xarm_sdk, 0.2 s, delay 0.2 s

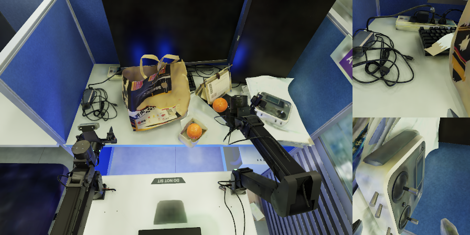R 282 -397 197, 57 -71 -41, 32 -27 91, 68. L 236 300 117, 97 2 -24, 4 -100 7, 87. Camera -193 -13 838, 56 -3 -83, -3 -100 2
right.set_servo_cartesian([282.4, -396.6, 197.0, 114.4, 3.9, 40.7])
right.set_gripper_position(660)
left.set_servo_cartesian([236.2, 299.6, 117.2, 163.6, -75.5, 18.1])
left.set_gripper_position(850)

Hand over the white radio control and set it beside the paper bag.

right.set_servo_cartesian([295.2, -387.4, 174.2, 107.8, 2.0, 33.7])
right.set_gripper_position(788)
left.set_servo_cartesian([236.2, 299.7, 117.2, 163.6, -75.4, 18.1])
